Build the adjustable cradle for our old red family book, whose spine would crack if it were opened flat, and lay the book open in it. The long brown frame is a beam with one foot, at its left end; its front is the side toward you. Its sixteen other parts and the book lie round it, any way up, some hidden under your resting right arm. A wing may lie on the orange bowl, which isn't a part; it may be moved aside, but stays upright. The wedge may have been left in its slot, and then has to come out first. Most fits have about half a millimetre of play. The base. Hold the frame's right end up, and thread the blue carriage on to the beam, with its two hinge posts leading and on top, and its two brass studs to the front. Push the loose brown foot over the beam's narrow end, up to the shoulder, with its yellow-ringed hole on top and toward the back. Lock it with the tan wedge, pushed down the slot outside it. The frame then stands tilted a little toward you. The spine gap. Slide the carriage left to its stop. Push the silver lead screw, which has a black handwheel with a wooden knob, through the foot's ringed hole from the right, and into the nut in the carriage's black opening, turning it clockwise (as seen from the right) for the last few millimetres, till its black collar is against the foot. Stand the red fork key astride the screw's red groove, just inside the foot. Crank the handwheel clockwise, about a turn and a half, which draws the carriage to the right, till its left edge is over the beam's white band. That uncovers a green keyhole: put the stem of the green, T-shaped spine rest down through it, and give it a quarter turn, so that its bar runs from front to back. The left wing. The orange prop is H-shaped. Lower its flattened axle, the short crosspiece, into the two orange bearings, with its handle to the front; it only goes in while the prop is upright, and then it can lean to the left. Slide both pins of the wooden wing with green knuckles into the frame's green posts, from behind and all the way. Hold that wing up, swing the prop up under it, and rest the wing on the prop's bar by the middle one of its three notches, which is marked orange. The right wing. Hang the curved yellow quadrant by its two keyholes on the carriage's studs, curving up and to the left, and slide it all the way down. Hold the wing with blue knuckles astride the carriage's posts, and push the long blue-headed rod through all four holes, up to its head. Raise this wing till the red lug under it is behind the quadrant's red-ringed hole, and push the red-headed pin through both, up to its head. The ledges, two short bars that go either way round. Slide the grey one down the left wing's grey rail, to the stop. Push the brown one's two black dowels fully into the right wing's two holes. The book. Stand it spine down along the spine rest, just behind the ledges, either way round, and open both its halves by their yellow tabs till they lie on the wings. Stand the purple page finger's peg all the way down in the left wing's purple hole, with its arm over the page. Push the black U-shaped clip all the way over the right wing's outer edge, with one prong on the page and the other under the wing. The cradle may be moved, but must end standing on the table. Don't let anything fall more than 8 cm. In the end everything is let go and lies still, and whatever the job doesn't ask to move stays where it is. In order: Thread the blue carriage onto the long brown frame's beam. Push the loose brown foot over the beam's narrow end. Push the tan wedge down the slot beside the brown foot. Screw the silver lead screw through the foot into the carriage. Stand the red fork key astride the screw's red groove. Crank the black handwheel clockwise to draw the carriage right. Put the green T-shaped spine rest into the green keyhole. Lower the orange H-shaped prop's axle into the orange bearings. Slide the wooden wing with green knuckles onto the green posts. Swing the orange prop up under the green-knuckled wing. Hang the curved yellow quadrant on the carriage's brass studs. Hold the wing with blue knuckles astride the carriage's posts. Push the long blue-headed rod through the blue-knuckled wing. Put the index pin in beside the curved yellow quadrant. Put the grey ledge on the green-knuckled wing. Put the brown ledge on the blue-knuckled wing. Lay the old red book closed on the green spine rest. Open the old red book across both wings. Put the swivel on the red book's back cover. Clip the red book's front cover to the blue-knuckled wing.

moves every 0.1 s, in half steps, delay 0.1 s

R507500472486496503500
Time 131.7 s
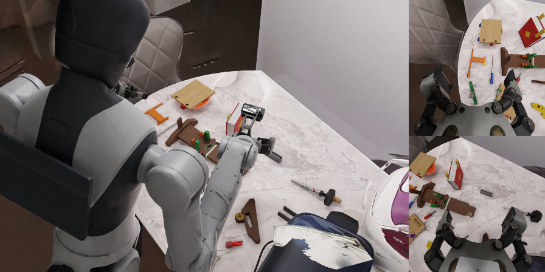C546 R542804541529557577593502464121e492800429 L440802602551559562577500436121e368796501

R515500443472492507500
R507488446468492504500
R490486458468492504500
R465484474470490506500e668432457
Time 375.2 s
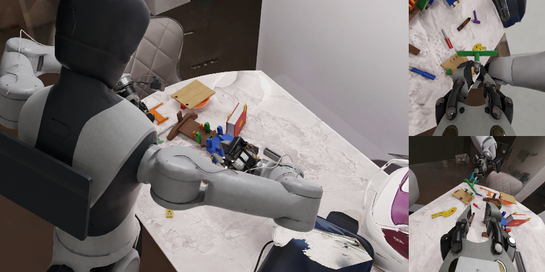C546 R508800526418505557554473580031e554744431 L454812562554551433489425434012e360743568

L560480461467484486490
L560480463469484486490
L539486476482490491490
L539488476484490493490
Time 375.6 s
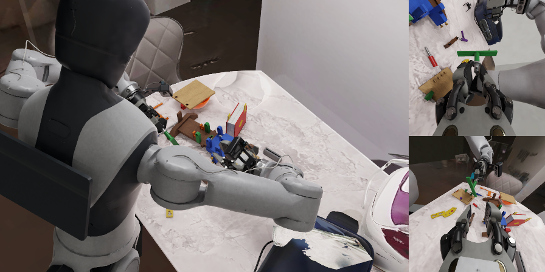C546 R508800527418505557554473580031e554744431 L466808554565531431488414451012e363752566

L554482469477486489490
L546484466479492489490e511542483
L544486468480492491490e513546479
L555484471477488489490
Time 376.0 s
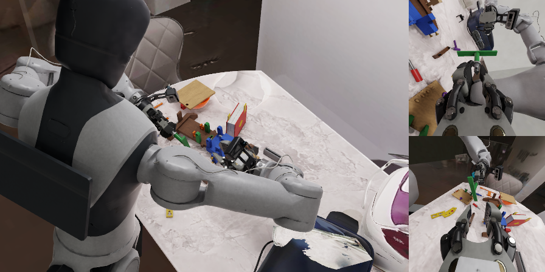C546 R508800527418505557554473580031e554744431 L475805549572517433486409462012e365757564

L554484467479488489490
L545488472484492493490
L535488476486494495490
L529490484490494495490
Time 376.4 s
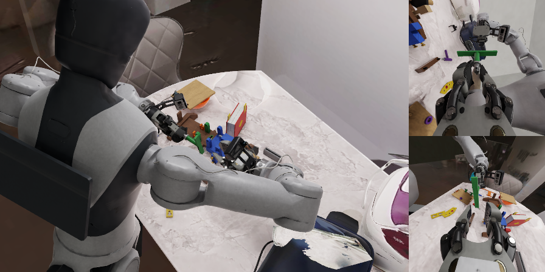C546 R508800527418505557554473580031e554744431 L485803543577504437483405473012e369764561

L523492489492496494490e507524484
L520492491494496496490e507524484
L516494493494496496490
L512492493496498496490
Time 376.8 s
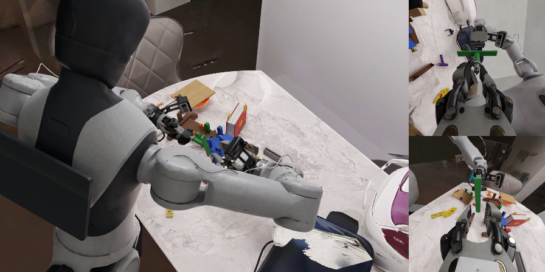C546 R508800527418505557554473580031e554744431 L490802540579499439482404478012e371768558

L514492493496498498490
L514494495496498498490
L512492493496498496490
L508494498
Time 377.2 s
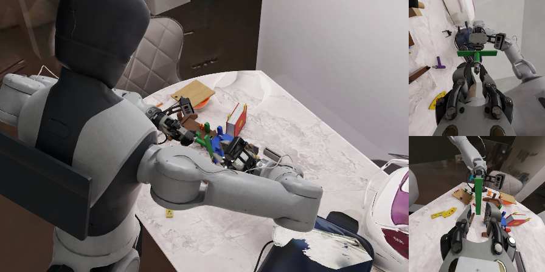C546 R508800527418505557554473580031e554744431 L492802538580496440481404481012e372769557

L504496500
L502496502
L502496502
L502496502
L500496502
L500496504
L500496504
L500496502
L500496502
L500496502
L500496502
L500496502
L500496502
L500496502
hold
R494502506
R487504513
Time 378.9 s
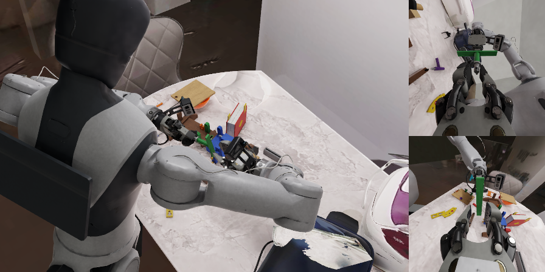C546 R508800527418505558554473580031e554744431 L493801538580495441480404481012e373770557

R489504511
R488502509
R490502509
R488500507
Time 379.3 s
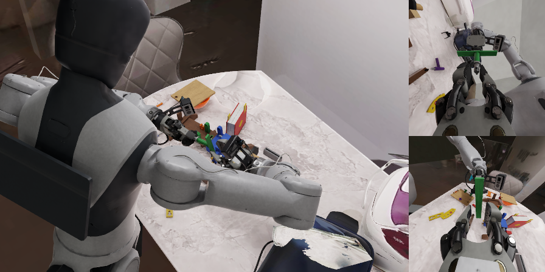C546 R506801529418505558554473579031e554745433 L493801538580495441480404481012e373770557

R488500507
R488500509
R488500509
R492500504
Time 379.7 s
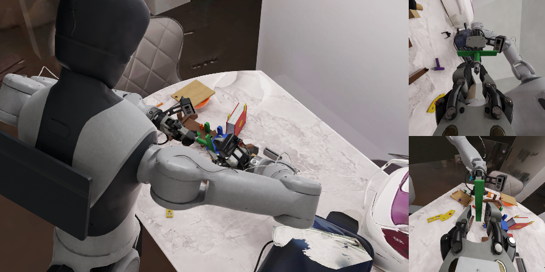C546 R503801531418505558554473579031e554745434 L493801538580495441480404481012e373770557

Le498508492
Le498508492
hold
L500504496
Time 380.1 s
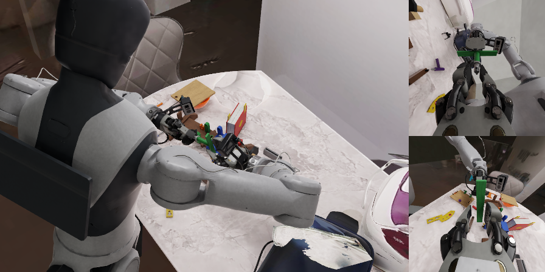C546 R503801531418505557554473580031e554745434 L493801539581495441480404481012e372771556

L500504496
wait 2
R500500500500500500468
R500500500500500500468
R500500500500500500482
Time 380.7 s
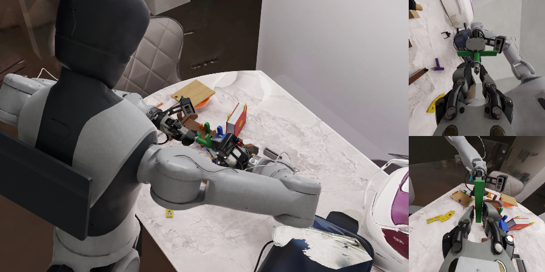C546 R503801531418505558554473579017e554745434 L493801538580495441480404481012e372771556

R500500500500500500484
R500500500500500500484
R500500500500500500484
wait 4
L500498500500500500519
L500498500500500500519
L500498500500500500515
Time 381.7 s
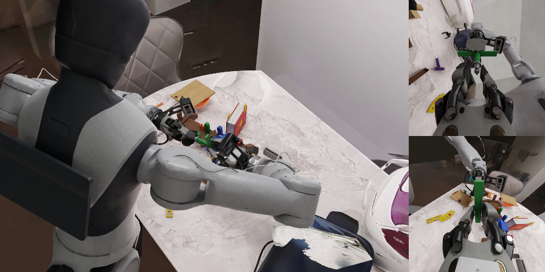C546 R503801531418505558554473579016e554745434 L493801538581495441480404481021e372771556

hold
L498498498
L498496498
L498496498
hold
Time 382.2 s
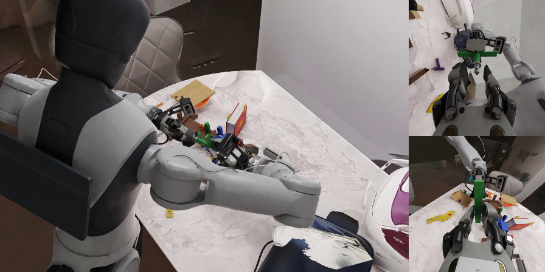C546 R503801531418505558554473579016e554745434 L493801538581495441480404481029e372771556

hold
L485500511
L469502526
R499474512491502490490 L468510534504492500500
R499448526483506481490 L472516534508484500500
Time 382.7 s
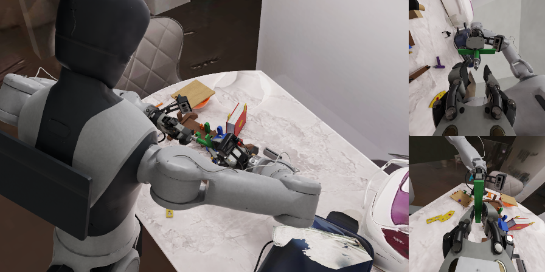C546 R502801531419508558554474580016e554744434 L489801542581495442480404481029e370770556

R504436530491506482490 L475514519506486500500
R504444532489506479490 L483518515508480500500e459510478
R504452538479508473490 L489522515514472499500e452516472
R502448544480508471490 L487526513514470499500
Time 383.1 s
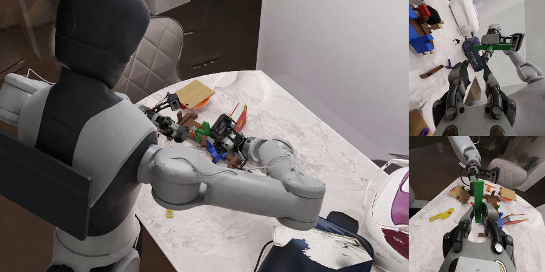C546 R502793537424528559554477581016e555738430 L486805547589499454484406471029e362770554

R502462542480508471490 L487524513512470499500
R498478540478508471490 L487526513512470499500
R496484542478506471490 L487524511514470499500
R496492544480506469490 L487526511514470499500
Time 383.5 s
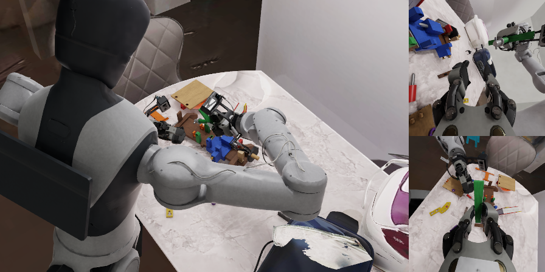C546 R503788545437553556555480581016e556733434 L484810551597502476492410458029e354772549

R496498546480506469490 L487524511514470499500
R496504544478506471490e496484576 L487526511512470499500
R498508544476508471490e490484583 L487524511512470497500
R496512544476508471490 L489526511514470499500
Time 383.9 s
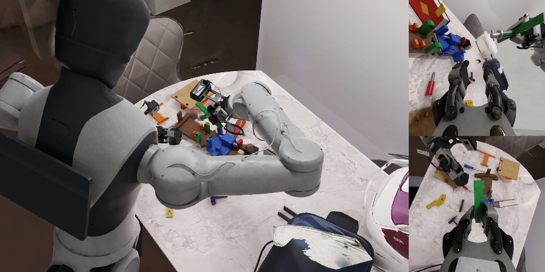C546 R503790553454574549556482581016e555728448 L481815556600503500502415447029e349775543

R496514544476506471490 L491526511514470499500
R498520546476508471490 L494514502506484500500e498520470
R498528544476508469490 L498506494e497510482
R496540542476506469490
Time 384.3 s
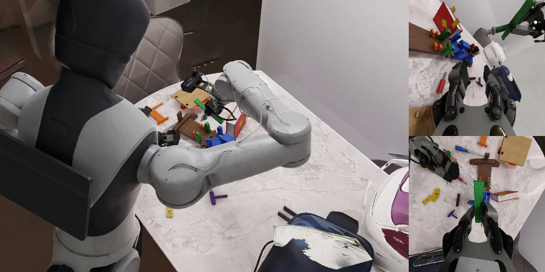C546 R504794561473589536558485580016e550724467 L479819558599502516511419442029e348778538

R498548544476508469490
R498558540479508473490e441520591
R496566534479506477490e438534581
R495560524483506483490
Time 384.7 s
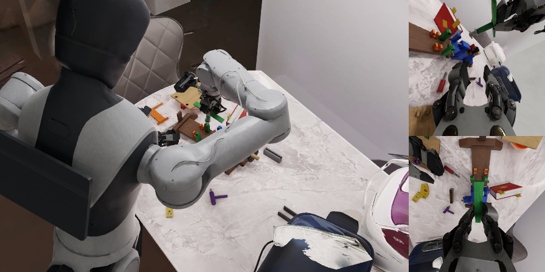C546 R504804569495597522559486579016e539724485 L479819558599502516511419442029e348778537

R495554520487504487490
R501552514489504489490
R503546510491502490490
R502538508494502492490
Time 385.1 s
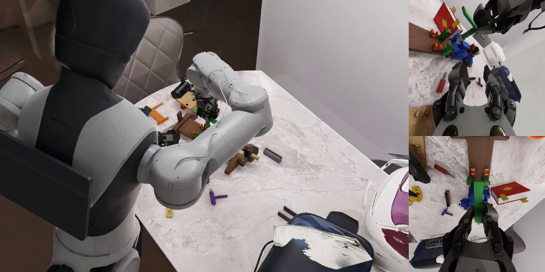C546 R503814574504599514560487579016e530729495 L479819557599502516511419442029e348778537

R504530506496502494490
R504520502
R504516502
R504516502
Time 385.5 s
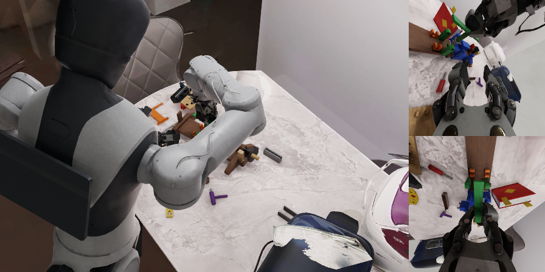C546 R504819575507599511560487579016e527732498 L479819557599502516511419442029e348778537

R506516500
R506516500
R506516502
R504516500
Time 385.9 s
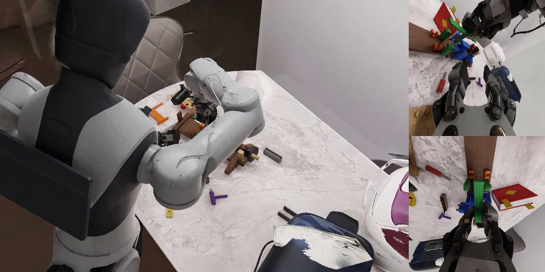C546 R504822575507599512560487579016e526734498 L479819557599502516511419442029e348778537

R504510500
R504504500
R504502500
hold
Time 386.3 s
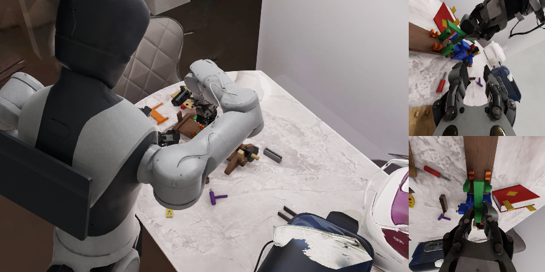C546 R504824575507599511561487578016e525735499 L479819557599502516511419442029e348778537

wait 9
R500504502498502500490
R500506504
R500506502
R502506500
R500506500
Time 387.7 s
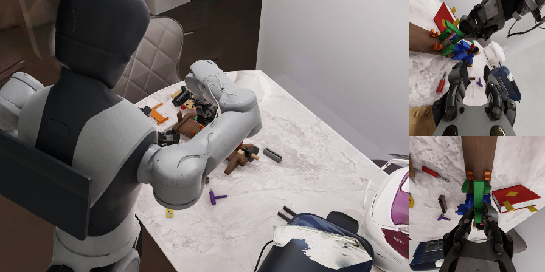C546 R505825576507599510561488578016e524735499 L479819557599502516511419442029e348778537

R498504502
R496504500
R498506498
R500506498
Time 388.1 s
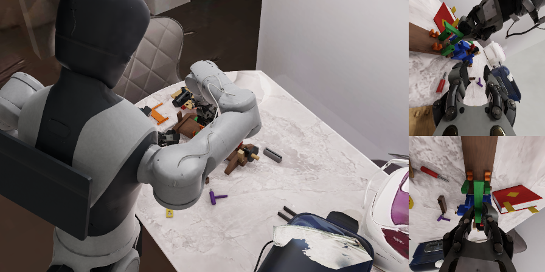C546 R505826576507599510561488578016e524736499 L479819557599502516511419442029e348778537

R502506498
R502506500
R500506500
hold
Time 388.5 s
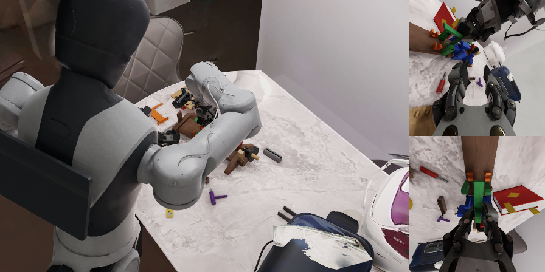C546 R505827576507599510561488578016e524736499 L479819557599502516511419442029e348778537

hold
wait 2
R502506500498502500490
R504510500496502502490
R502512500
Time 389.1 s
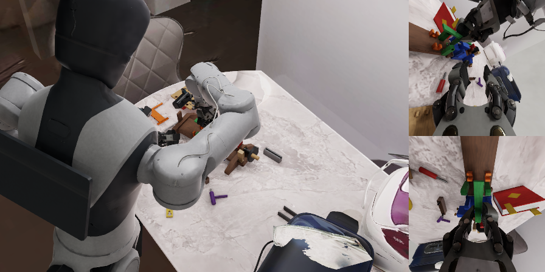C546 R505828576507599510562488578016e523737500 L479819557599502516511419442029e348778537

R500512500
R500512498
R502510498
R502508498
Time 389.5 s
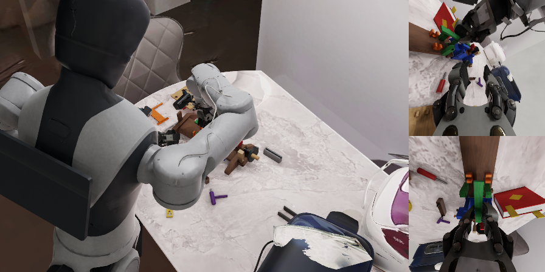C546 R505830576506599509562489578016e522738500 L479819557599502516511419442029e348778537

R502508498
R502508498
R500506498
R500504496
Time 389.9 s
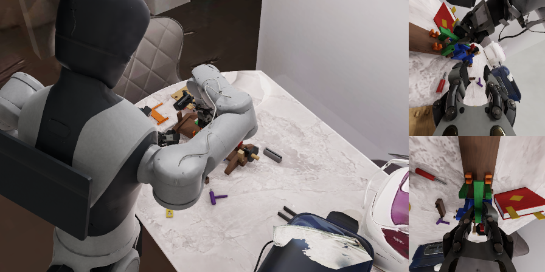C546 R505831576506599509562489578016e522739500 L479819557599502516511419442029e348778537

R500504496
R500504496
R500504496
R500504496
R500504496
R500504496
R500504496
R500504496
R500504496
R500504496
R500504496
R500504496
R500504496500514502490
R500504496502528504490
R500504496502534504490
R500504496502536504490
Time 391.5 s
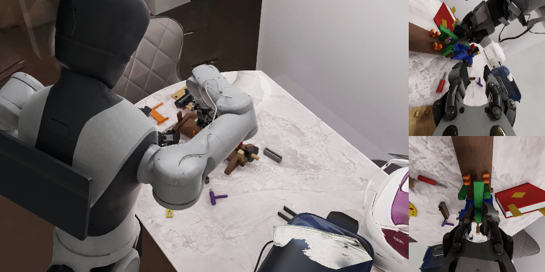C546 R505831576506599509572489569016e522740500 L479819557599502516511419442029e348778537

R500504498502534506490
R500504498502534506490
R500504498502536504490
R500504498502534504490
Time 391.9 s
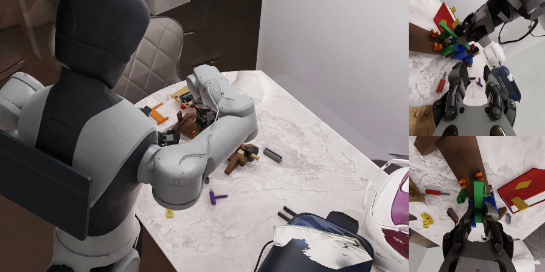C546 R505831576506599510587490547016e523741499 L479819557599502516511419442029e348778537

R500504498502534506490
R500502498502536506490
R498502498502534506490
R498504498504534504490
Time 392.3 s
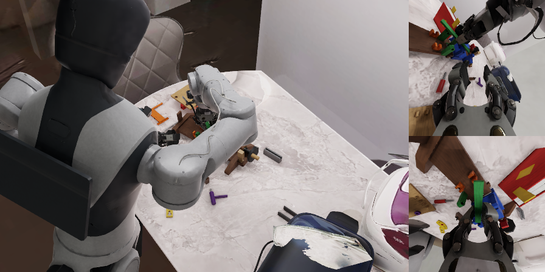C546 R504831576505599510597493523016e523742499 L479819557599502516511419442029e348778537

R498502498504534504490
R498502498502534506490
R500502500502534506490
R500502500502534506490
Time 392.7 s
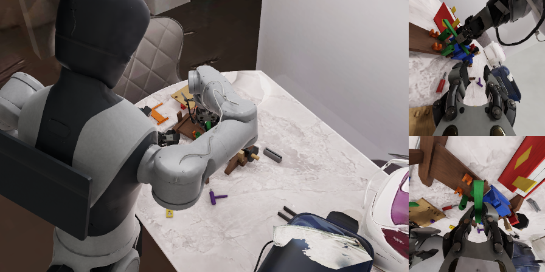C546 R504831576505599511600495498016e524744498 L479819557599502516511419442029e348778537

R498502500504536506490
R498502500504536506490
R498502500502534506490
R498502500502534506490
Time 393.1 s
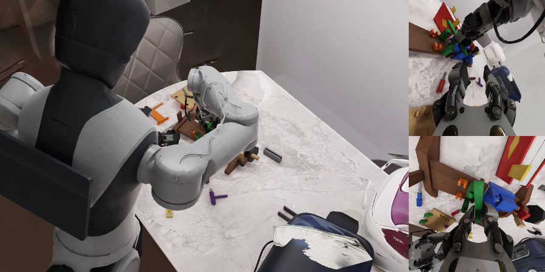C546 R504831577505599512596498472016e524746497 L479819557599502516511419442029e348778537

R498502500504534506490e501526490
R498502500504534504490e501528490
R498502500504534506490
R498502500502534506490
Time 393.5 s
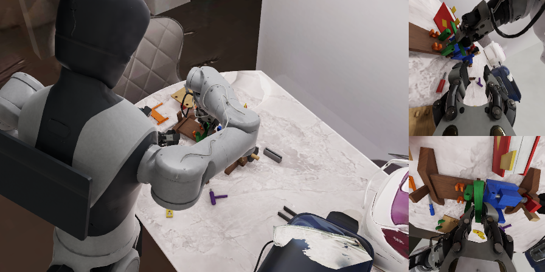C546 R504831577506599513585502448016e524750496 L479819557599502516511419442029e348778537

R498502500502520504490
hold
hold
R502502496e498510496
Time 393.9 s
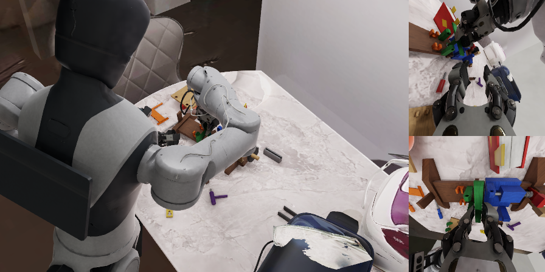C546 R504831577504599514578505438016e524749496 L479819557599502516511419442029e348778537

R502502498e498518494
R502502498e498522494
Re498522494
Re498522494
Re498522494
Re498522494
Re498522494
Re498522494
Re498522494
R502500498500500500514
R502500500500500502509
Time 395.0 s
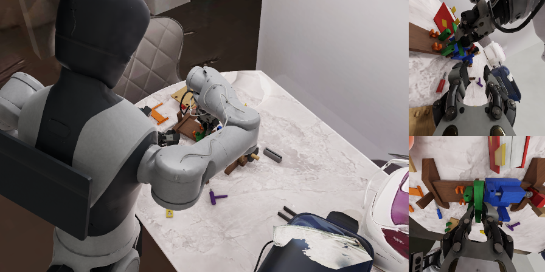C546 R504831577505599514579505439017e525748496 L479819557599502516511419442029e348778537

R502500500500500502506
hold
hold
R498498502
R498498502
hold
R498496502
R498496502
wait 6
R500486500 L481510521503502516500
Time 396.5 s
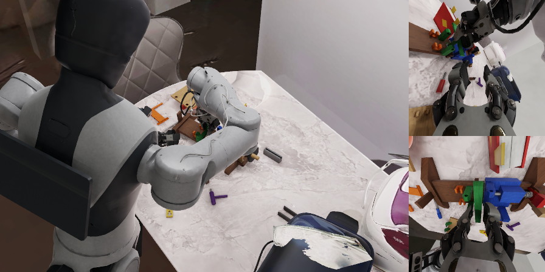C546 R504831577504599514579505439025e525747496 L479819557599502516511419442029e347778538

R498472498 L462518540504504532500
R500446498e511418511 L453512555506502534500
R510428499 L457508550508504532500
R516442505502498492500 L472504534505502522500
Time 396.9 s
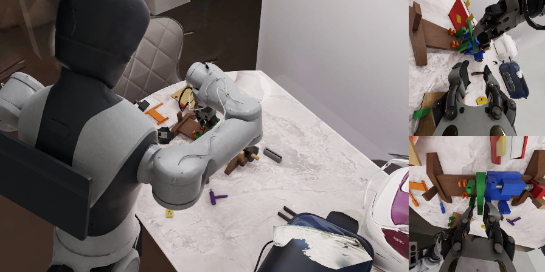C546 R502824576502599513578507438025e526740497 L472824564596523514527424440029e342771542

R510476503 L470504538505502524500
R504496500 L460512540504504534500
L453510557506502536500
Re494478504 L455508554508504536500e489472515
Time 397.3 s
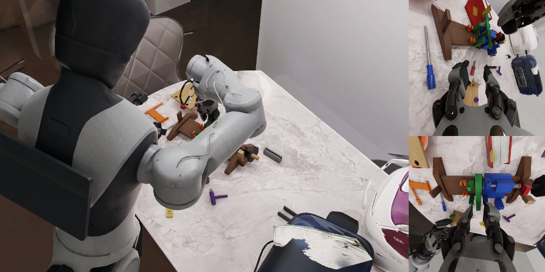C546 R503819576504599513578505438025e527733497 L464827572589544513541434437029e338764546

Re494474506 L455512554508504536500e495476512
R504498504 L457510554506504536500
L455512554506504538500
L453512559508502536500
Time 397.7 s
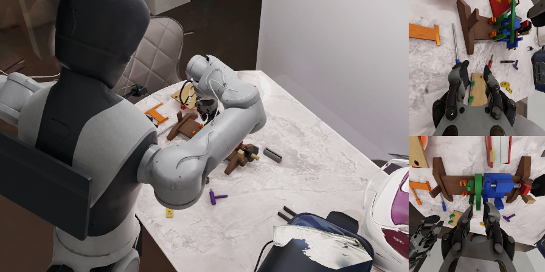C546 R503819576504599513578505438025e526730498 L454831582574566511555450434029e338758549

L451514555508502536500
Re492476504 L451516555508504538500
Re490472507 L453514555506504538500
R508496502 L455514554506504538500
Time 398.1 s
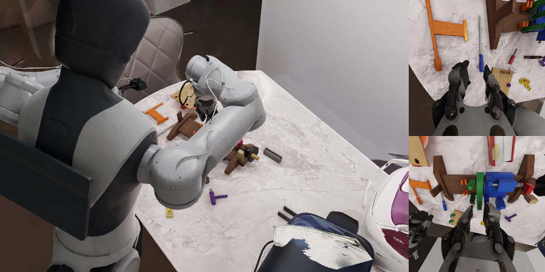C546 R503820576503599513578505438025e525728499 L443835592553584513565470430029e341755554

R504498500 L455514554506504538500
L459514550506502534500e533504518
Re492480504 L476506533505500520500e520506509
Re488476505 L481506527503500516500
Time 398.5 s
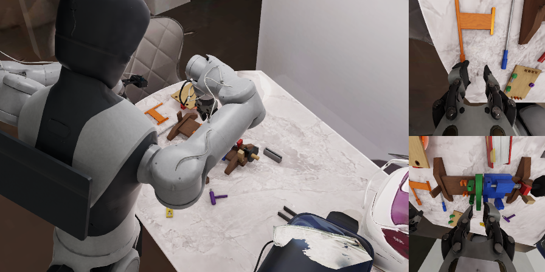C546 R503819576504599513578505438025e525726499 L434838601531594515568489427029e347755558

R504498502 L477508529503502518500
L479510527503502518500
L483508519503502514500
Re490480505 L493504512502500508500
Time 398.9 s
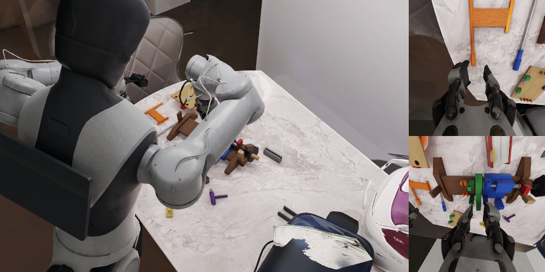C546 R503819576504599513579505438025e523723500 L430840606520597517568499426029e351755560

Re486476505 L496508508
R508498502 L500512506
R504498502 L498516504
L498516502
